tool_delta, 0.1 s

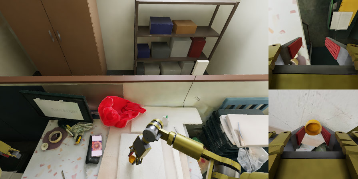R 2 890 251, -34 92 -18, 43 -2 -90, 45. L -750 887 264, 0 100 -1, -100 1 9, 63. Base. Camera 983, 1 72 70, 100 -2 0

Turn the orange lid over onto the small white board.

R501497499501502497495 L500500500500500500501 B500500500
